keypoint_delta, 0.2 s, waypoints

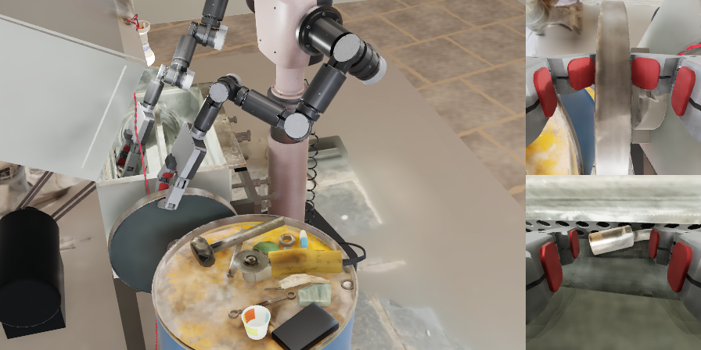R -527 1493 1958, -41 88 -23, -30 11 95, 98. L -315 1297 1539, -47 88 -12, -25 0 97, 12. Base. Head -10 60. Camera 1378, 0 61 79, 100 0 0

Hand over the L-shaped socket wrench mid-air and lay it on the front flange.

R500500500499501504502500495 L500500500501500496499500505 B500500500 E500500
